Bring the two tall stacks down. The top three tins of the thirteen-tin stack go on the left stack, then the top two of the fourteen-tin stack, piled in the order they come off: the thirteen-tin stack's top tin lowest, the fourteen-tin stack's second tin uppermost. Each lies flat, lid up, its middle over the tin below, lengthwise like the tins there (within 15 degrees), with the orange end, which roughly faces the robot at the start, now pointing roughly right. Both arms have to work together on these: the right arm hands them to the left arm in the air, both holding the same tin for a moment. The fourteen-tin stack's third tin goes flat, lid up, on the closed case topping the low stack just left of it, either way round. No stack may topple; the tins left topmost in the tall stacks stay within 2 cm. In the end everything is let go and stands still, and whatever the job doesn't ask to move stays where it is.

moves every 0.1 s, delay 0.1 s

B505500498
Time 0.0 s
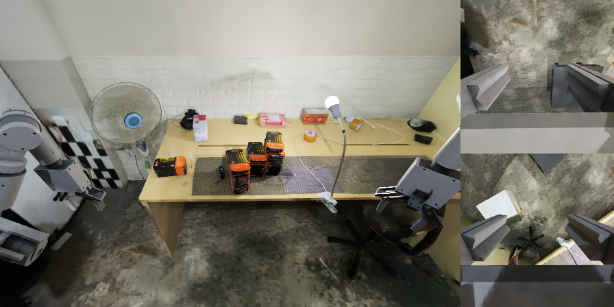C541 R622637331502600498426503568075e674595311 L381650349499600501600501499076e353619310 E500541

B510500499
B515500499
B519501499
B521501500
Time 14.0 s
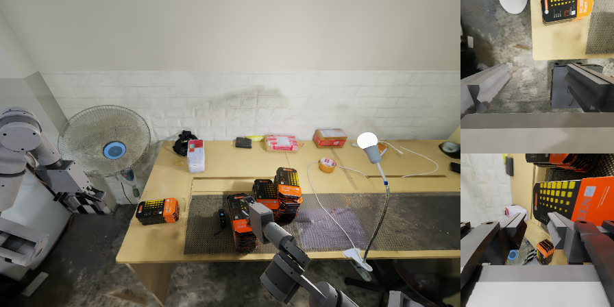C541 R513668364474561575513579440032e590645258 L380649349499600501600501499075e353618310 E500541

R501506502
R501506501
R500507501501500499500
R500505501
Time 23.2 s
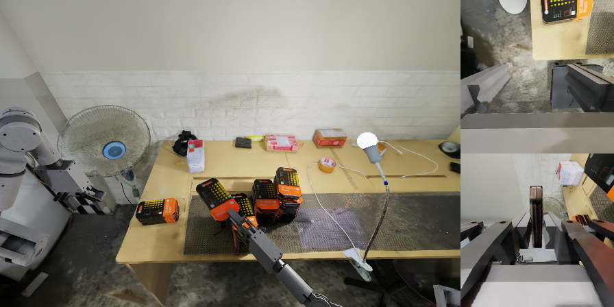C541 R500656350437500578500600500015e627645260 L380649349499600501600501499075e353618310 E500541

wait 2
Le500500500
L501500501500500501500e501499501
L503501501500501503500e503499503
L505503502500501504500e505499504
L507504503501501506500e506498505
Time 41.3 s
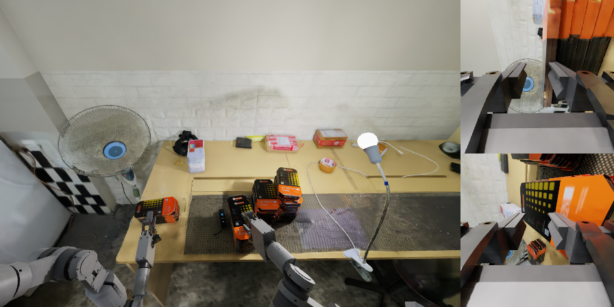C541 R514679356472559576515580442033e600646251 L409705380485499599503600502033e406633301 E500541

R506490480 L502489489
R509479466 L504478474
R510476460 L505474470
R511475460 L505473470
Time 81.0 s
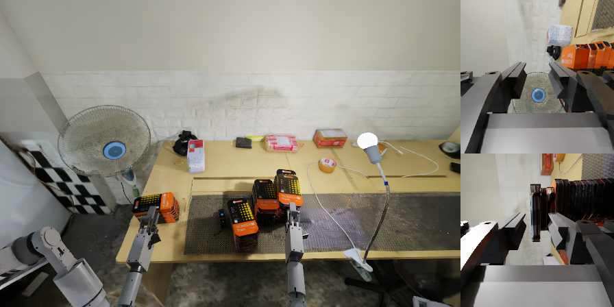C541 R563678372519509598497600491033e611647255 L423679368500499600504600501033e379627310 E500541

R502501510 L507495501500503500500
R502500507 L507495500
R501500504500500500467 L506496500500502500500
R501500501500500500467 L507496500500503500500
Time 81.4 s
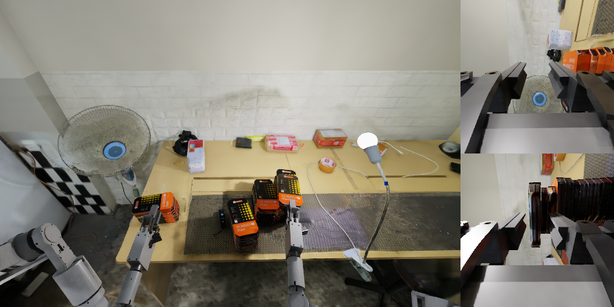C541 R564678375519509598497600491022e611647257 L426677368503499600504600501033e379625311 E500541

R500499500500500500479 L507495501500503500500
R500500500500500499486 L507496501500503500500
R500500500500500499486 L507496500500503500500
R500500500500500500486 L507496500500503500500
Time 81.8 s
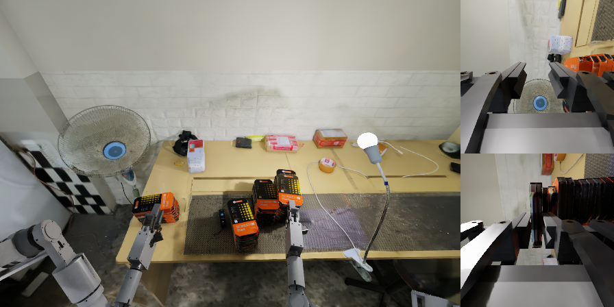C541 R564678375519509598497600491015e611647257 L428675368508499600504600501033e379624314 E500541

R499490495502500500490 L514491501500506500500
R498479489503500499490 L521486501500509500500
R485474491503494499490 L531480502501513500500
R474473495502488500490 L537476502501516501500
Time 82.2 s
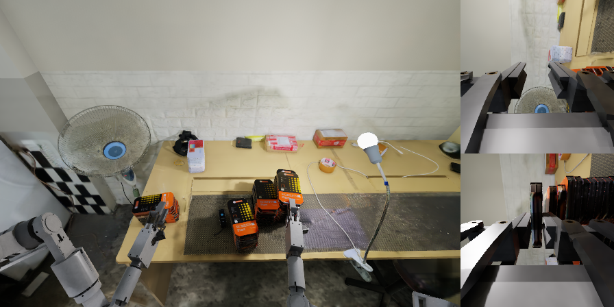C541 R561671373516506599498600494015e614647257 L437670368521499598503600500033e378619319 E500541

R466473498502484500490 L539474502500517501500
R463474500502483500490 L539474503500516501500
R462474499502482500490 L540474503500516501500
R462475497502481501490e527495517 L540474502500517500500
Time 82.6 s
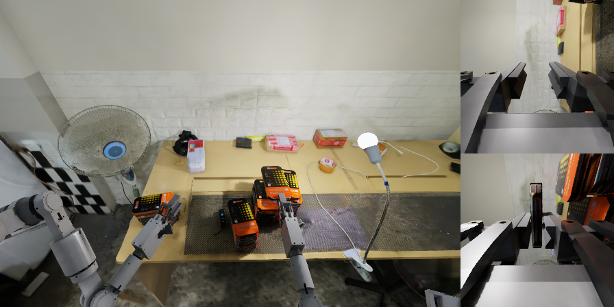C541 R546660372491504600499600496015e623646259 L454660369544500590502600499033e378608329 E500541

R462475495501481500490 L539474502500517500500
R462474494501482500490 L539474502501516501500
R463474491502482501490 L539474502501516501500
R464475489502481500490 L540474502500517500500
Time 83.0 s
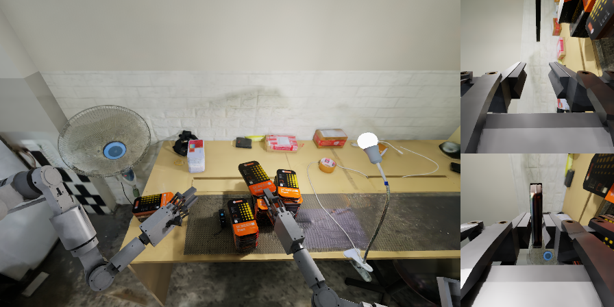C541 R529650369464502593499600498015e633643265 L471649369564500576501600499033e379594338 E500541

R469478488502483500490 L535476502500515500500
R473480488501486500490e512495509 L531479501501513501500
R480485491501490500490e507497503 L523485501500510501500
R486489493501492500490 L516488501500507500500
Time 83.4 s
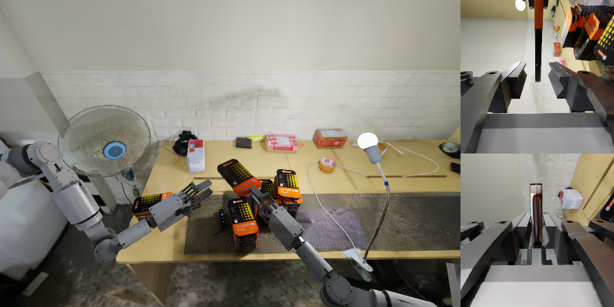C541 R517642364445500584500600500015e639641271 L484641370578500563500600499033e381582343 E500541

R493495496500496500490 L508493501500503500500
R499498500 L502498500
hold
hold
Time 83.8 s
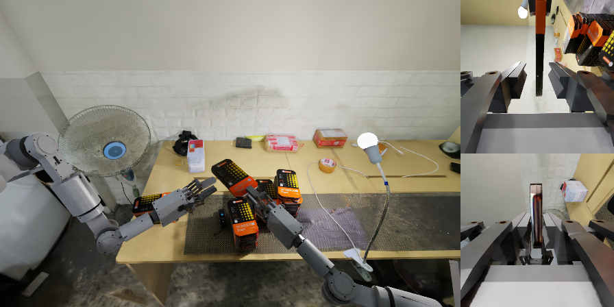C541 R516641363442500581500600500015e640641272 L486639370580500560500600499033e382579345 E500541

hold
L505502502
L509503503
L510503503499500499500
L510502504
L510501505
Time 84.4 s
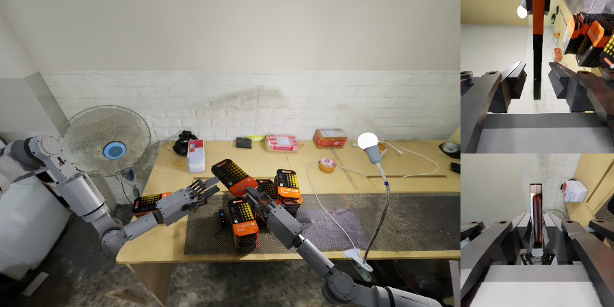C541 R516641363442500581500600500015e640641272 L489641372580500561501600499033e385579345 E500541

L510500506
Re498501494 L510500507
Re498501493 L510500507
L507500505
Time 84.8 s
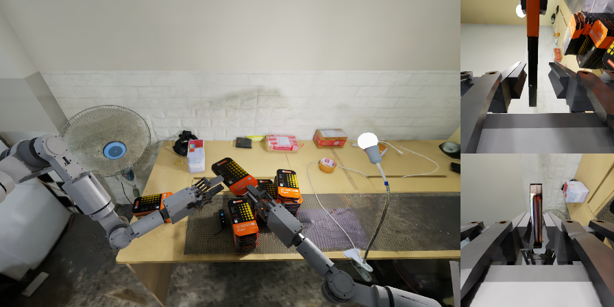C541 R516640364442500582500600500015e639641271 L493641374580501561501600498033e387579345 E500541

L505500504
L503499502499500500467
L501499500499500500467
L500500500500500500478
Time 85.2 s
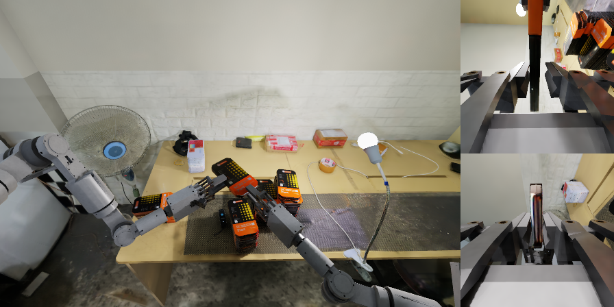C541 R516641363442500582500600499015e639641271 L495640375580501560500600499014e388579345 E500541

L500500500500500500486
L500500500499500500486
L500500501499500500486
hold
hold
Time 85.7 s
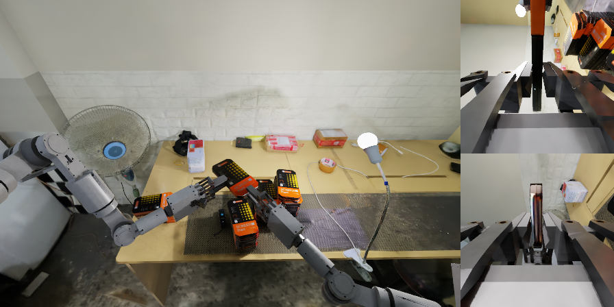C541 R516641363442500582499600499015e639641270 L495641375580501560500600498014e388578345 E500541

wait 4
R500500499500500500520
R500500499500500500520
R502499497500500500518
R504500495500500500505
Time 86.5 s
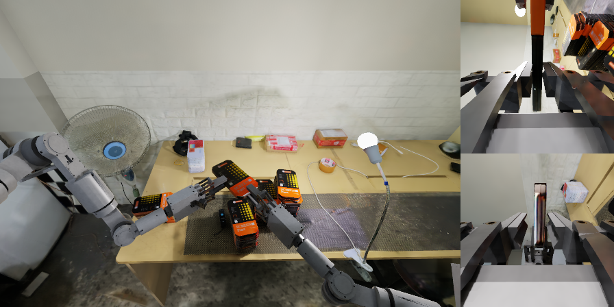C541 R516640363442500581500600501033e640641269 L495642375580502560500600496014e388578345 E500541

R509493488 L497491497
R513485483 L494484495
R516481479 L491479494
R518480477 L489477492
